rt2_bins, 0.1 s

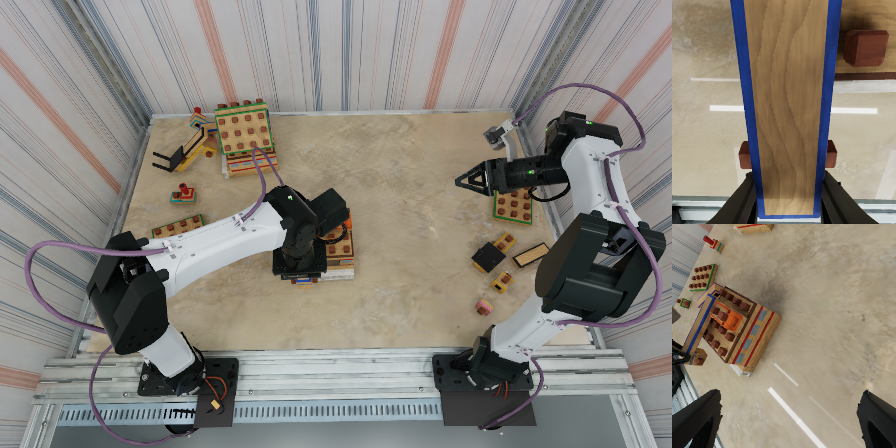R 341 -278 216, 27 76 -59, 50 -63 -59, 69. L 186 65 107, 0 0 -100, 4 -100 0, 31. Camera -113 -6 845, 49 0 -87, -2 -100 -1

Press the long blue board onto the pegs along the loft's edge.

0 128 128 128 128 128 128 59 128 128 127 128 128 128 255
